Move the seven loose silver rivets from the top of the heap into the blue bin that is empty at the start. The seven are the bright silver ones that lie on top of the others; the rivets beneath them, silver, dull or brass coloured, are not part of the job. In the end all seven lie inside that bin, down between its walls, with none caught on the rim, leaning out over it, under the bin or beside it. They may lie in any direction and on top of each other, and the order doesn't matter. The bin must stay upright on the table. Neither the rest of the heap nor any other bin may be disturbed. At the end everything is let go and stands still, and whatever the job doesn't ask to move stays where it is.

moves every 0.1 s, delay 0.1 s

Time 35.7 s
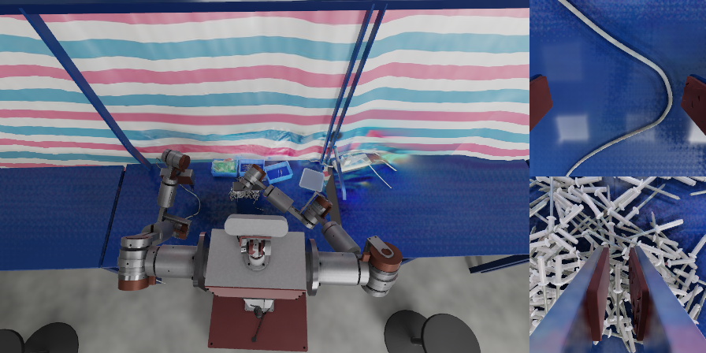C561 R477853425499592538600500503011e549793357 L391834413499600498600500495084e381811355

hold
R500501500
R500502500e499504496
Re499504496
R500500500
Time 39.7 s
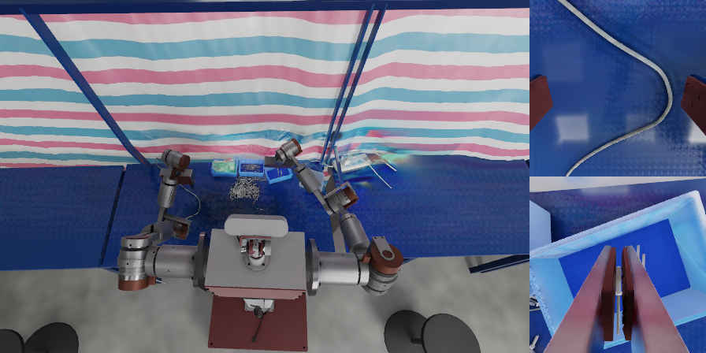C561 R517840452501594535600501496003e574789370 L391834413499600498600500495084e381811355

R501512500e494509491
R501509500e493509491
R499509499
R500512500
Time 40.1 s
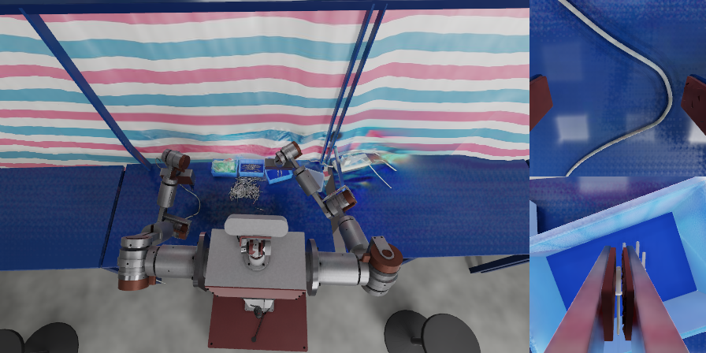C561 R518844452501593535600500496003e573791368 L391834413499600498600500495084e381811355

R500508500
R500509500
R500513500
R500509500
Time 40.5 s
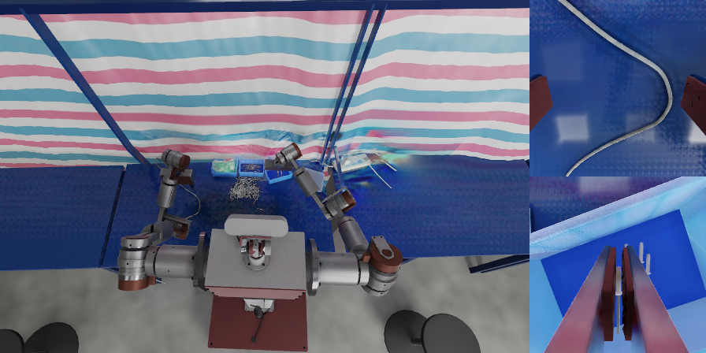C561 R518848452501593536600501496003e572793367 L391834413499600498600500495084e381811355

R500508500e495506494
R500512500e494507492
R500509499
R500503500500500500514
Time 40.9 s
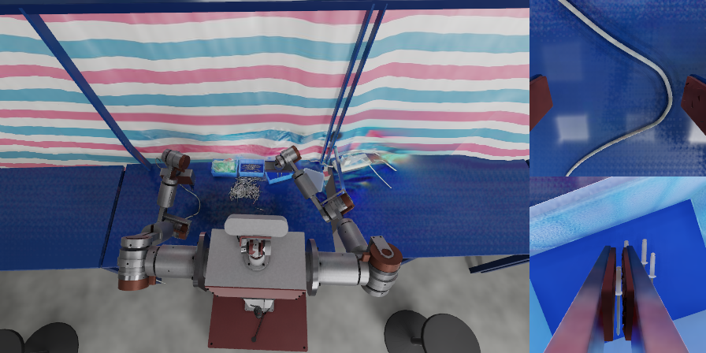C561 R518853452501593535600500496003e571795365 L391834413499600498600500495084e381811355

R500500500500500500508
hold
hold
hold
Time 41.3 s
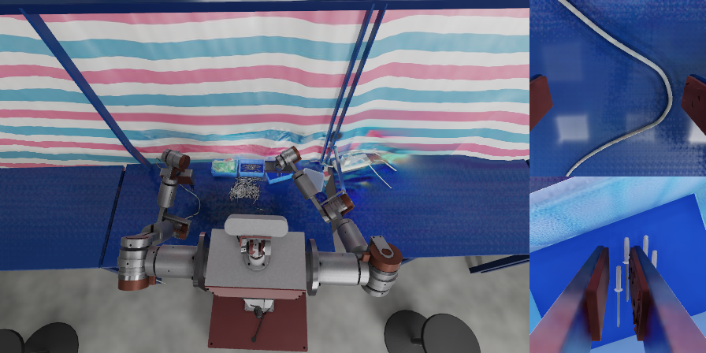C561 R518853452501594535600500496012e570795365 L391834413499600498600500495084e381811355

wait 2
R498482499
R497463498
R487457493
R478460487
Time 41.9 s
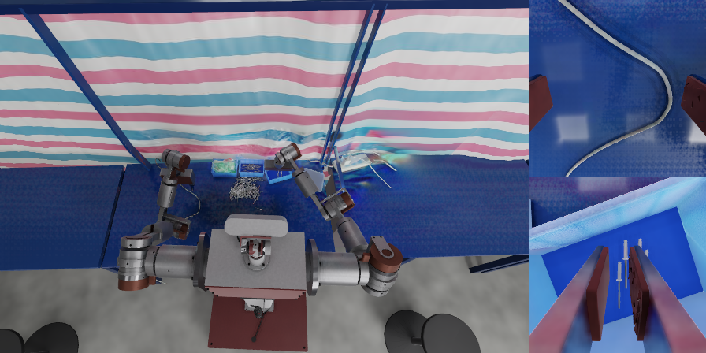C561 R517844451502594535600500496012e570792366 L391834413499600498600500495084e381811355

R485477491
R495493498
hold
hold
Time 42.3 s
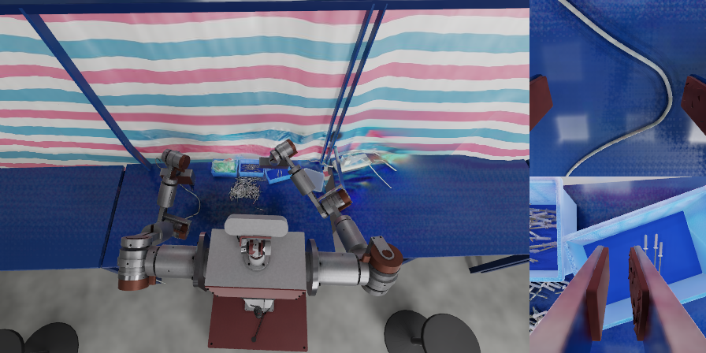C561 R511835448501593536600500497012e566790367 L391834413499600498600500495084e381811355

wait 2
R488506492e495503496
R459518472501500502500e481509485
R428530447502500504500e467515473
R413533431502500506500e459516466
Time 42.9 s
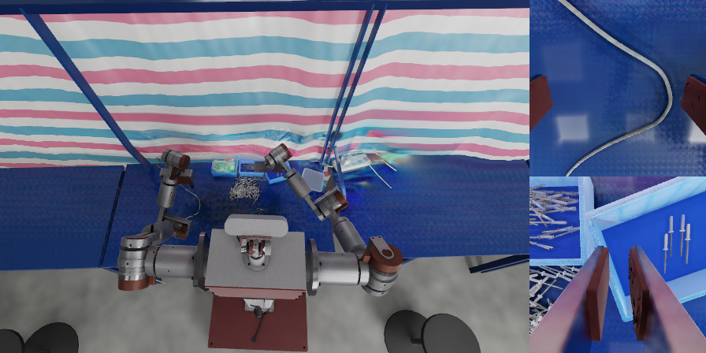C561 R500840441500593536600502495012e561791364 L391834413499600498600500495084e381811355

R418525431502499506500e462512467
R445514451501499504500e474506477
R477505479e489502490
R495501496
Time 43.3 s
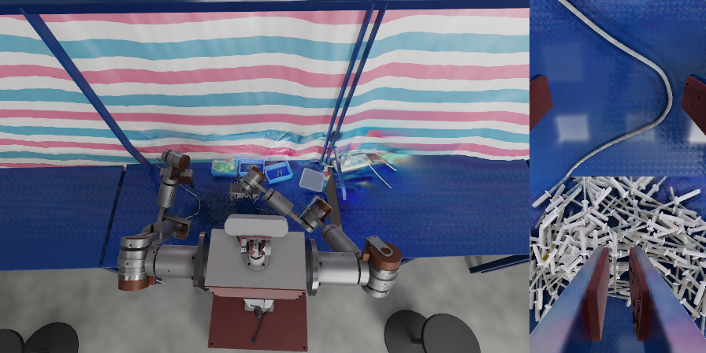C561 R472849419493592539599509496012e548796353 L391834413499600498600500495084e381811355

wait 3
R500501500
R500502500
R500503500
R500503500
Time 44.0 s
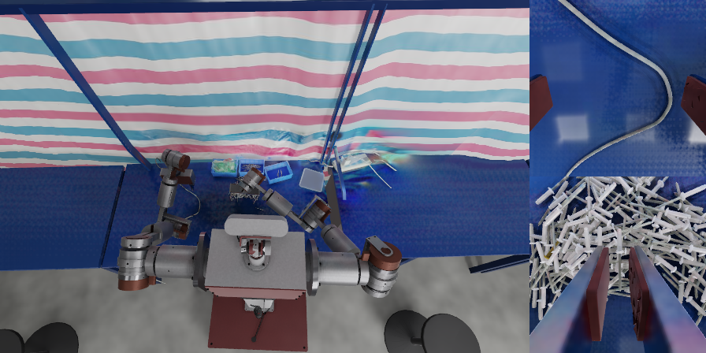C561 R471850419493592539599509496012e548796353 L391834413499600498600500495084e381811355

R500502500
R500502500
R500503499
R500503500
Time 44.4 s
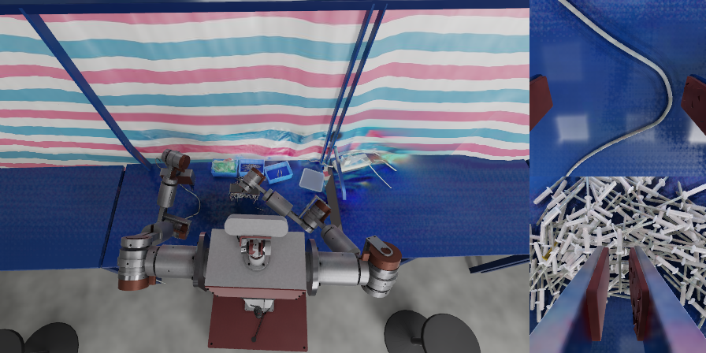C561 R471850419493592539599510495012e548796353 L391834413499600498600500495084e381811355

R499502500e503499504
R499502500e503498504
R500502500
R500503500
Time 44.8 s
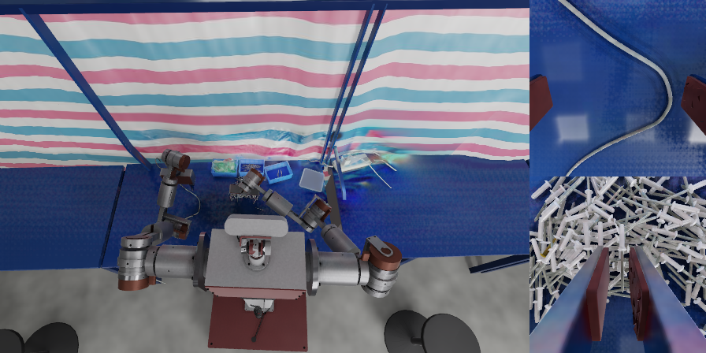C561 R471851418493592539599510496012e548796353 L391834413499600498600500495084e381811355

hold
hold
R500502500
R500503500
R500502500
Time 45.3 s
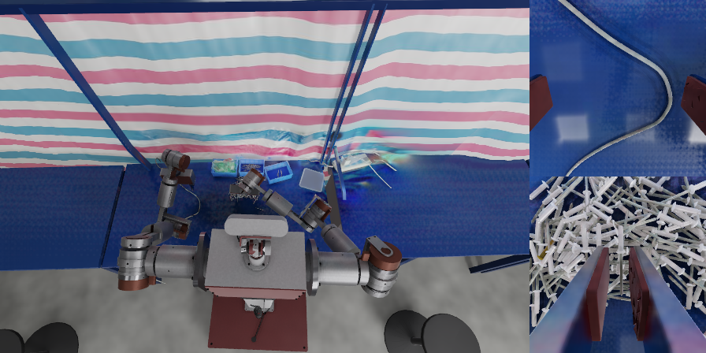C561 R471852419493592539599510495012e548796353 L391834413499600498600500495084e381811355

R500502500
R500503500
R500503500
hold
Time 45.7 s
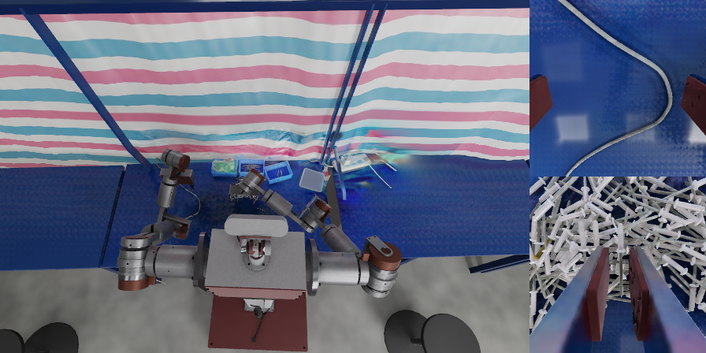C561 R471853419493592539599510496012e548796353 L391834413499600498600500495084e381811355

R500502500
R500502499
R500502499
R500502500
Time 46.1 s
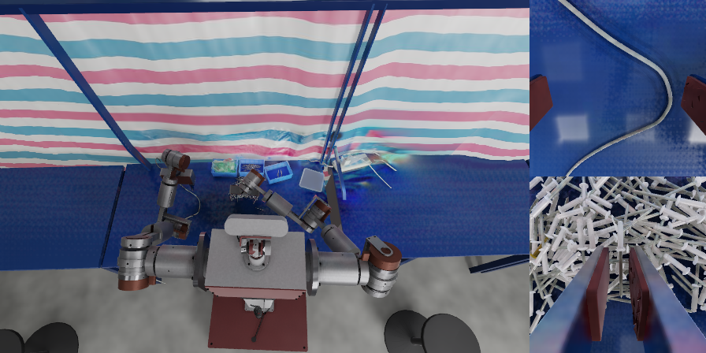C561 R471854419493592539599510496012e548796353 L391834413499600498600500495084e381811355

R500500500
hold
R500500500
hold
R501500500500500500489
R501500500500500500489
hold
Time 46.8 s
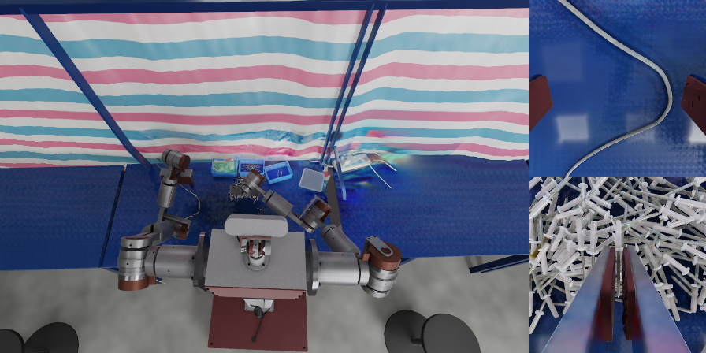C561 R471854419493592539599510496004e548797353 L391834413499600498600500495084e381811355

hold
hold
R500495500
R500490500
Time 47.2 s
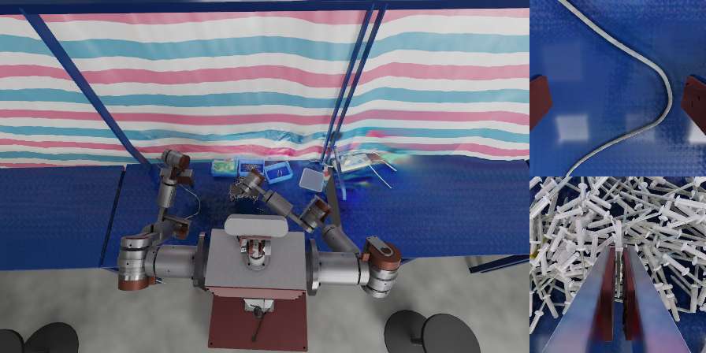C561 R471854419493592539599510495004e549796353 L391834413499600498600500495084e381811355

R506483505
R512478509
R521472515
R526469518
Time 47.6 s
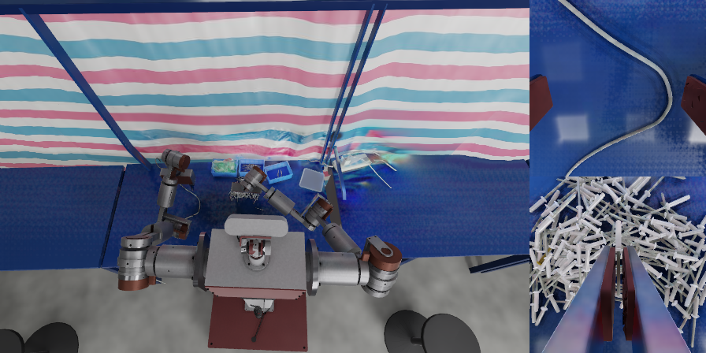C561 R475847420493592539600509496004e551795356 L391834413499600498600500495084e381811355

R516481512
R505495504
hold
hold
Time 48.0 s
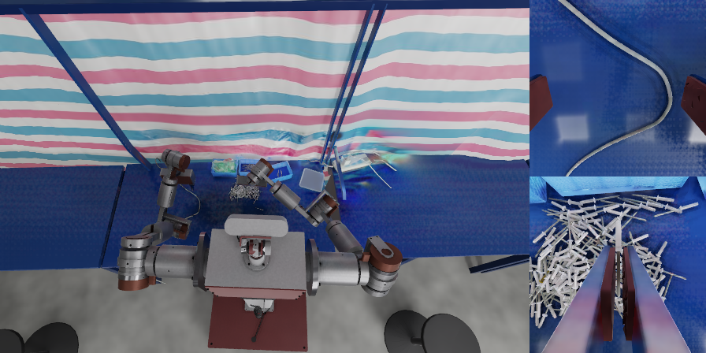C561 R480840425493592539599510495004e557793361 L391834413499600498600500495084e381811355

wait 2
R521500518499500498497e511498508
R570499554498499494497e538493524
R609494577498500492497e560489533
R595490563499501494497e552489526
R544494528e524494512
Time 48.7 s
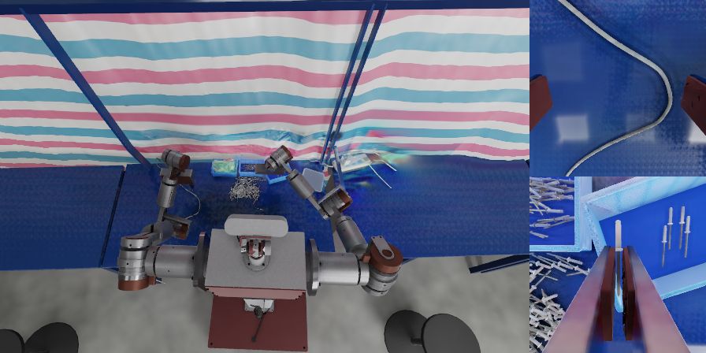C561 R510839445500593536600501497004e569791367 L391834413499600498600500495084e381811355

R509498506
hold
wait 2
R500506500
R499512499
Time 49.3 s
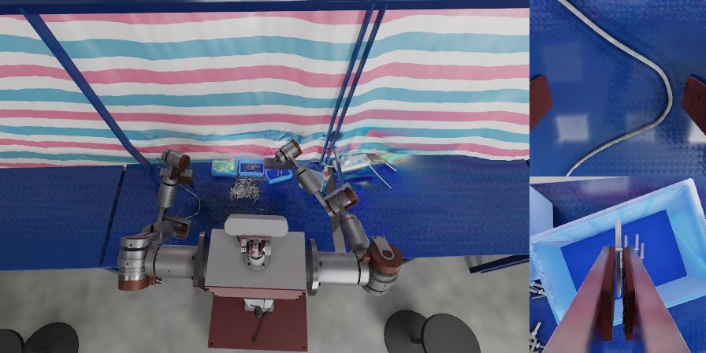C561 R517838449501593536600500497004e575790370 L391834413499600498600500495084e381811355

R499509499
R500509500
R500512500e493508492
R500508500e492507492
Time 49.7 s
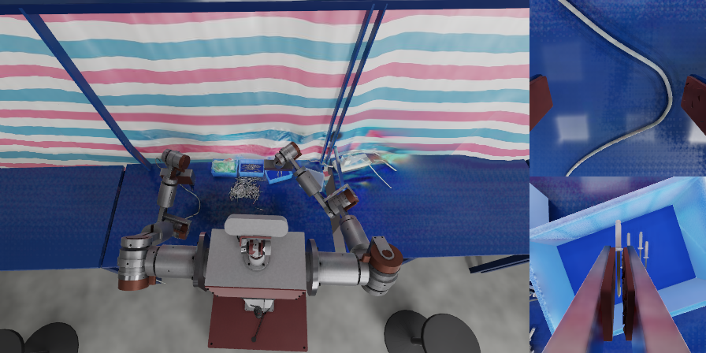C561 R517842448501593536600500497004e575792368 L391834413499600498600500495084e381811355

R499509499
R500512500
R500508500
R500509500
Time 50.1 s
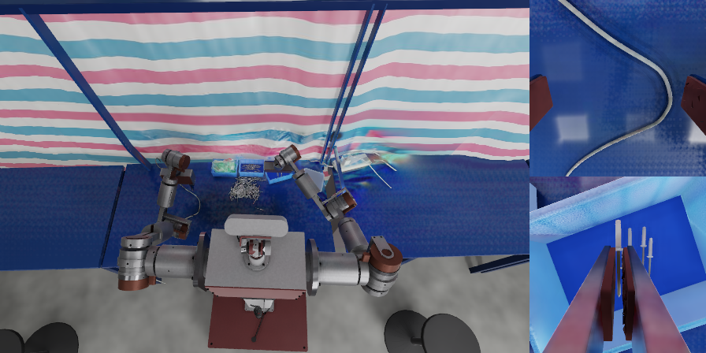C561 R517846448501593536600500496004e573794366 L391834413499600498600500495084e381811355

R500512500
R500508500
R500508500e494505494
R500512500e494506492
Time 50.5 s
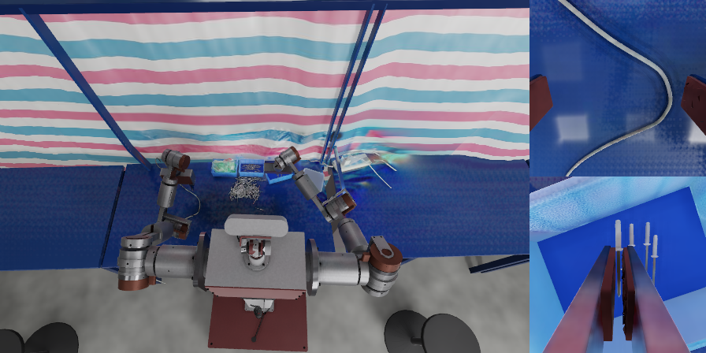C561 R517850448501593536600500497004e573795365 L391834413499600498600500495084e381811355

R500509499
R500503500500500500514
R500500500500500500508
hold
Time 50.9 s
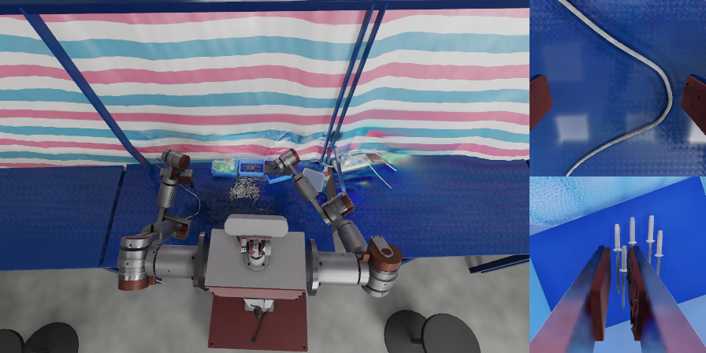C561 R517853448501593536600500497012e572797363 L391834413499600498600500495084e381811355

hold
hold
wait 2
R498482499
R497463498
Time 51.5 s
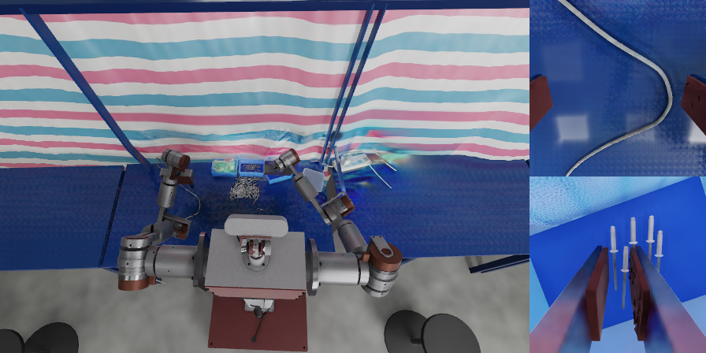C561 R517852448502593536600500497012e571796363 L391834413499600498600500495084e381811355

R487457493
R478460487
R484477491
R495493498
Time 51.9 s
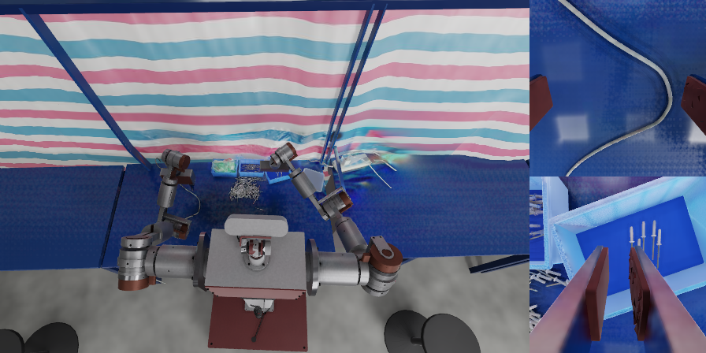C561 R511836445501593536600500497012e568792366 L391834413499600498600500495084e381811355

hold
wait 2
R487506493500500501500e493502496
R456519475501501503500e479507486
R422530453502500507500e464512474
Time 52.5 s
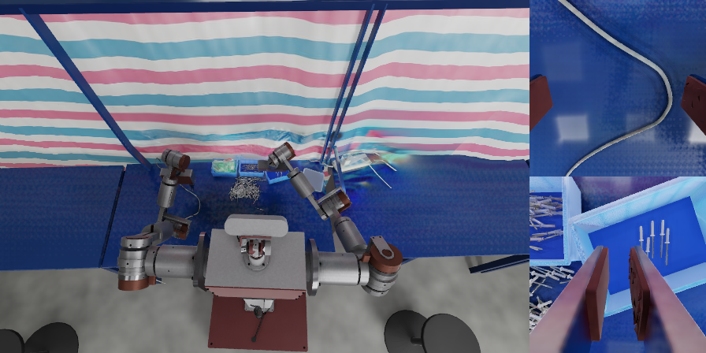C561 R506837443500593537600502495012e565792365 L391834413499600498600500495084e381811355

R405533438502499509500e457513466
R412526437501499509500e459509467
R441514455500499506500e472505476
R476505481e489502490
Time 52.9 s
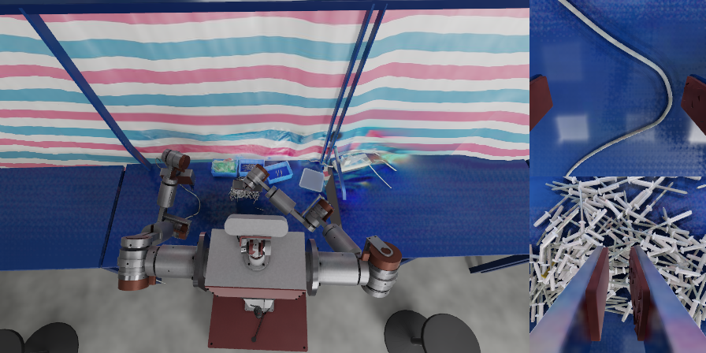C561 R471849421490592539599513496012e550796354 L391834413499600498600500495084e381811355

R495501496
hold
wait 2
R500501500500501501500
R499502499
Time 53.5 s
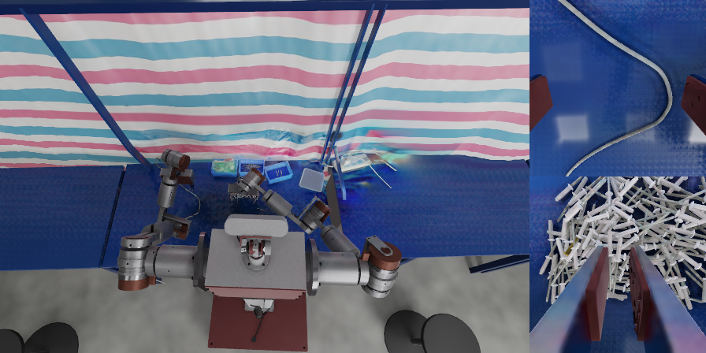C561 R467850418488592539599514496012e547796352 L391834413499600498600500495084e381811355

R499502499500502501500
R499502499
R499502499500502501500
R499502499500502502500
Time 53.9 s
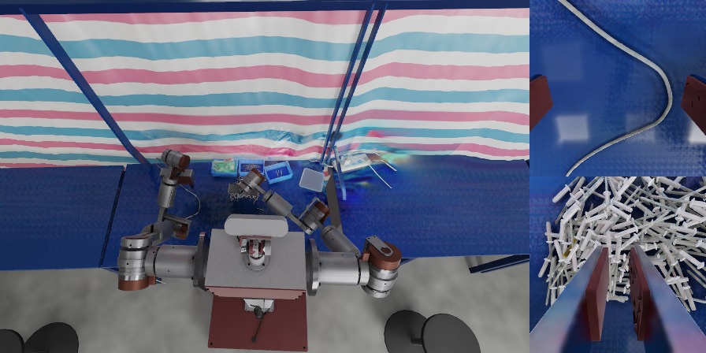C561 R467850418488591539599516493012e547797352 L391834413499600498600500495084e381811355

R499502498500502502500e504500504
R500503498499503501500e504499505
R500502500
R499501499500502501500
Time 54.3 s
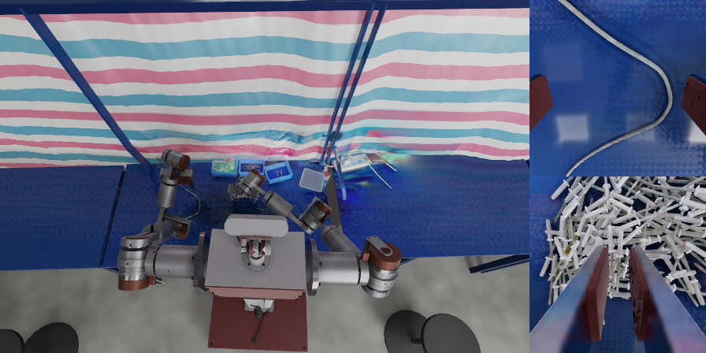C561 R467851417488591539598518490012e548797352 L391834413499600498600500495084e381811355

R499502499500502502500
R499502499500502502500
R499502499
R499502499500502501500
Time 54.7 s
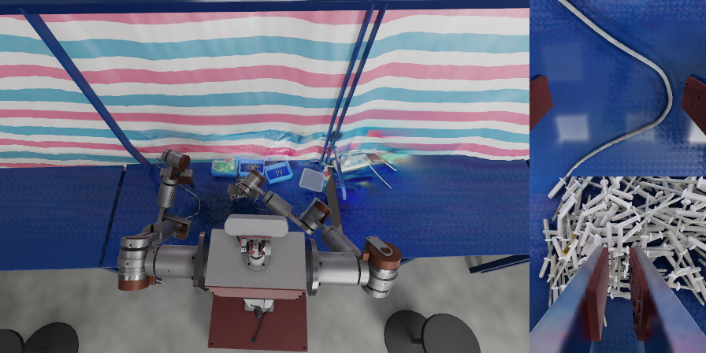C561 R466852417487591539597519487012e548798351 L391834413499600498600500495084e381811355

R499502499
R500502499e503498504
R500502499e504498505
R500502501
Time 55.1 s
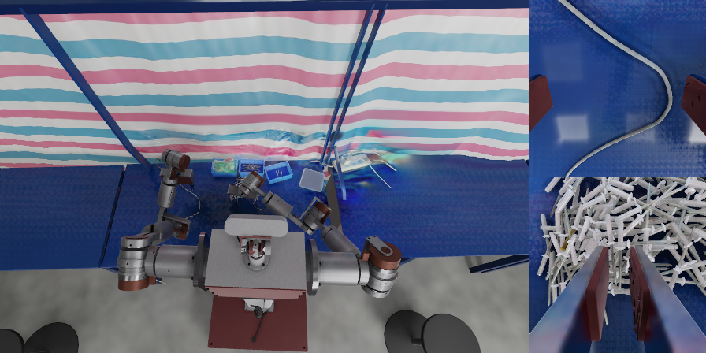C561 R466853416487591539597520485012e548798352 L391834413499600498600500495084e381811355

R500503501
R500503500
R500502499
R500502500
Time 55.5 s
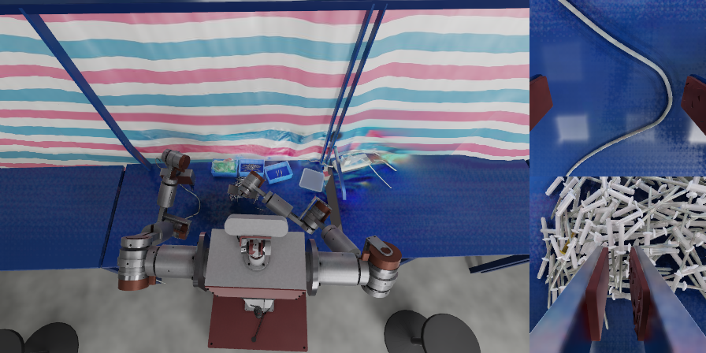C561 R466853417487591539597520486012e549797352 L391834413499600498600500495084e381811355

hold
R500502500
R500500500
R500500500
R500500499
R501499499
hold
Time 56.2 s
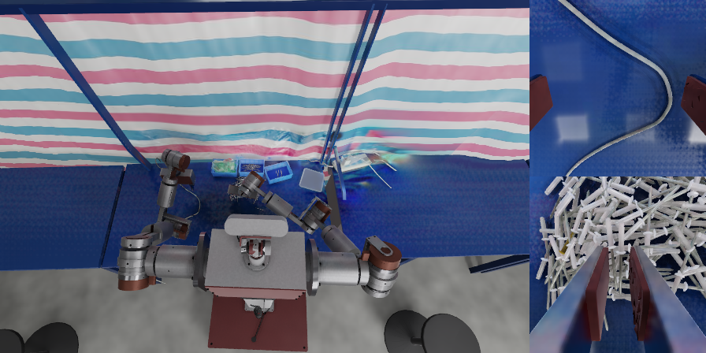C561 R466854417487591539597520486012e549798352 L391834413499600498600500495084e381811355

R500500500500500500488
R500500500500500500488
hold
hold
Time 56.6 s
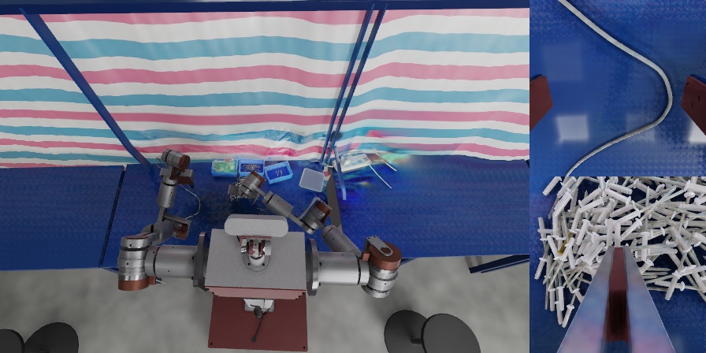C561 R466853417487591539597520486000e549798352 L391834413499600498600500495084e381811355

hold
R500495500
R500490500
R506483504
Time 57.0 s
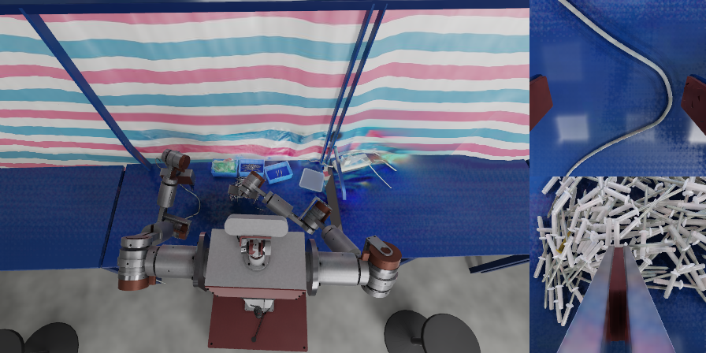C561 R466853417487591539597520486000e549797353 L391834413499600498600500495084e381811355

R512478509
R520472515
R526469518
R517481512
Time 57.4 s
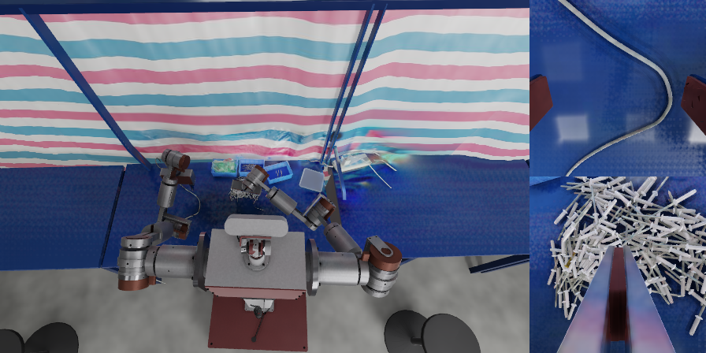C561 R473843420487591539597520486000e553796356 L391834413499600498600500495084e381811355

R505495504
hold
hold
R496503500501501500514
R493506500502501500510
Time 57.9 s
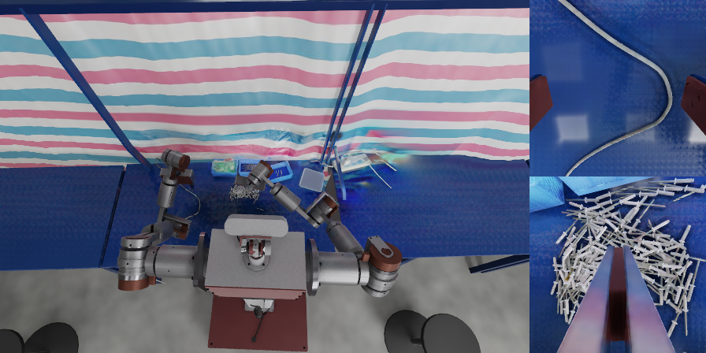C561 R475840423487591540597520485003e555795359 L391834413499600498600500495084e381811355

R492507500
R493507501501501499500
R493506501502502499500
R493505500
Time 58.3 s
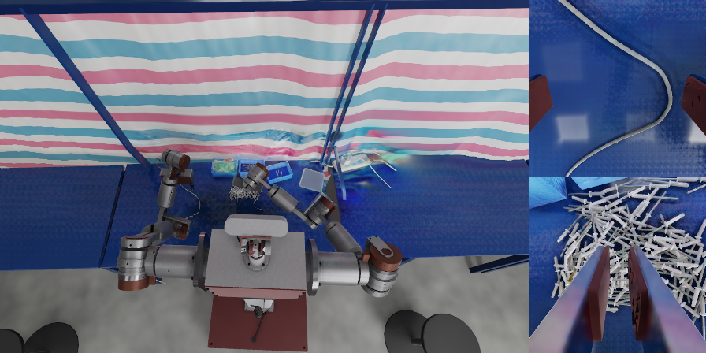C561 R472843423488590542597520484011e553795357 L391834413499600498600500495084e381811355

R495504500
R496504500501501500500
R497504500
R497505500
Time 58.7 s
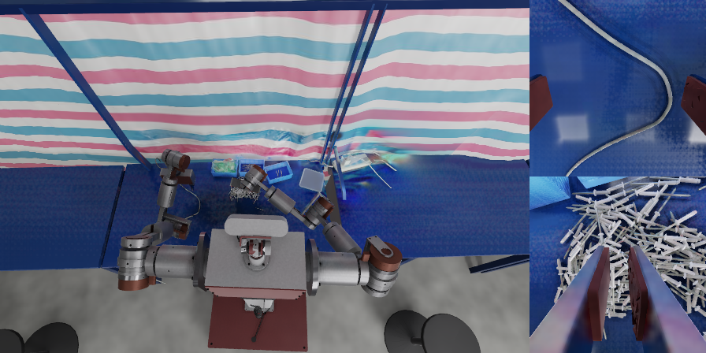C561 R470844423489589544597520483011e551795356 L391834413499600498600500495084e381811355

R497504500501500500500
R498504500
R498504500501501500500
R498503500
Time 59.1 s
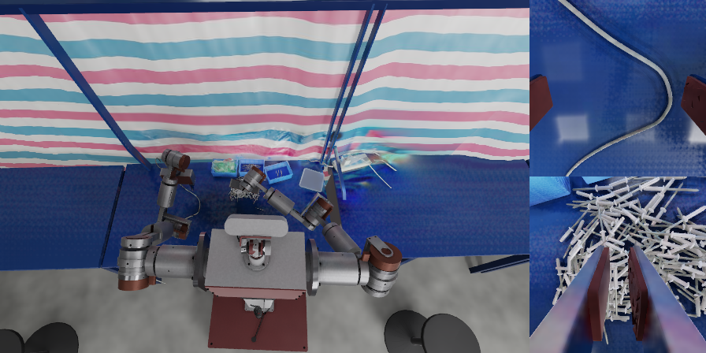C561 R469846423489589545596520483011e550795355 L391834413499600498600500495084e381811355

R498502500
R499502500501500500500
R499502500
R499503501
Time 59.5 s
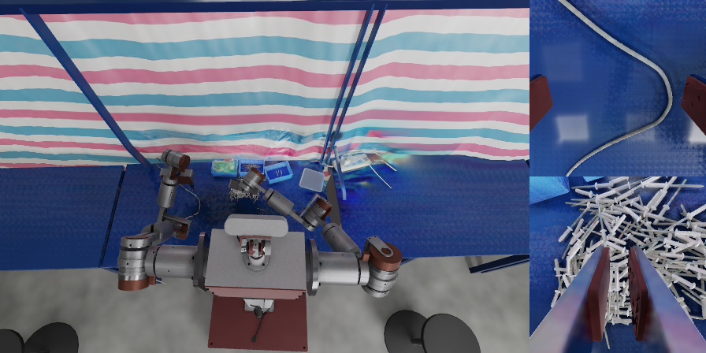C561 R469847423490588545596520483011e549795355 L391834413499600498600500495084e381811355

R498502501
R499502500501501499500
R499502500
R498502500
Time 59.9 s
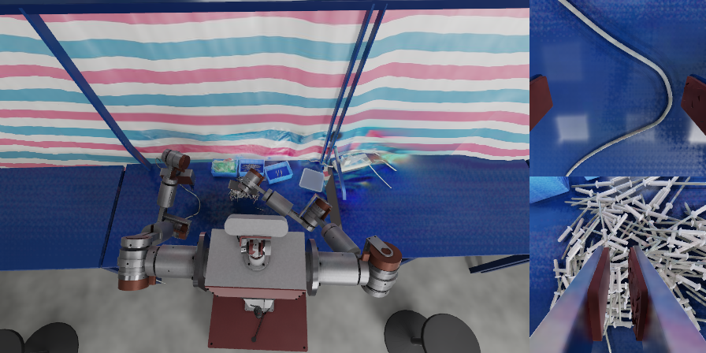C561 R468848424491588546596520482011e549795354 L391834413499600498600500495084e381811355

R498502500
R499502500
R499502500
R499501500501501500500
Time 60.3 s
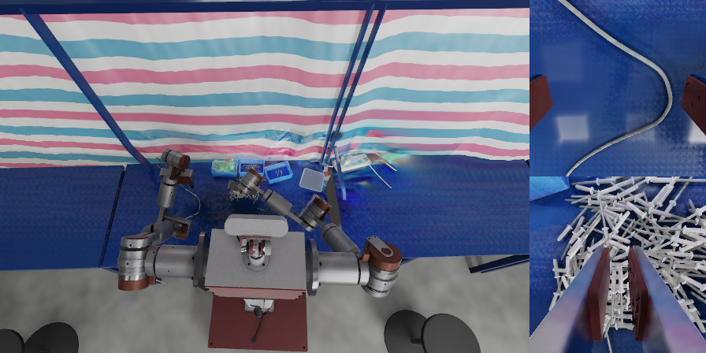C561 R468849424491588547596520482011e548795354 L391834413499600498600500495084e381811355

hold
hold
hold
hold
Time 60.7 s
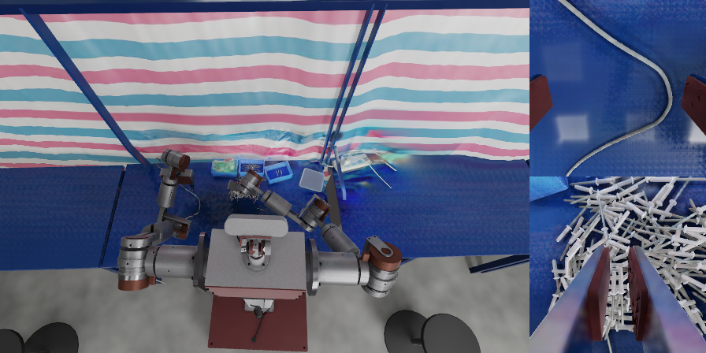C561 R468849424491588547596520481011e548795354 L391834413499600498600500495084e381811355

R499501500
R499502500
R499502500
R499502499
R499502500e500502498
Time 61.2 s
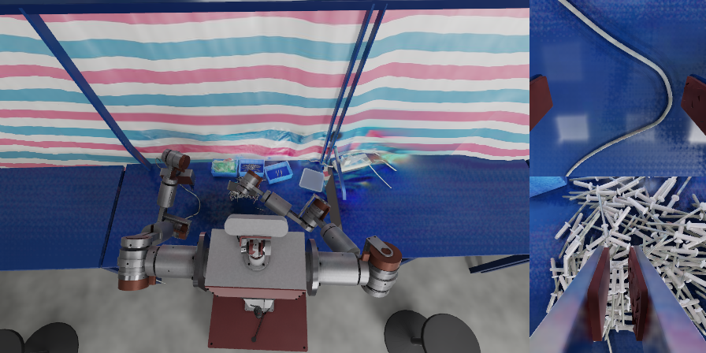C561 R467850423491588547596520481011e548795354 L391834413499600498600500495084e381811355

R499503500
R499503500e500502498
R499502499
R499502500e500502498
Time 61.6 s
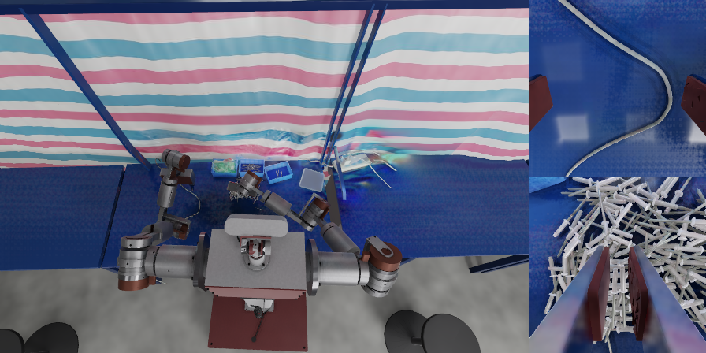C561 R467851423491588547596520481011e548794355 L391834413499600498600500495084e381811355

R499502500e500502497
R500502500e499503496
R500502500e499504495
R500503499
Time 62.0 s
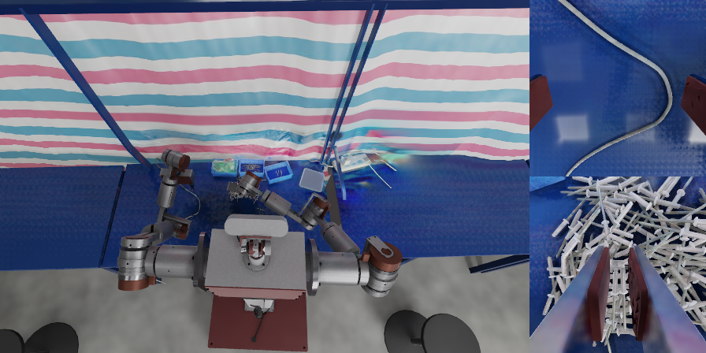C561 R467852423492588548596519482011e548794355 L391834413499600498600500495084e381811355

R500502500e499504496
R500502500e499503496
R500502500
R500502500
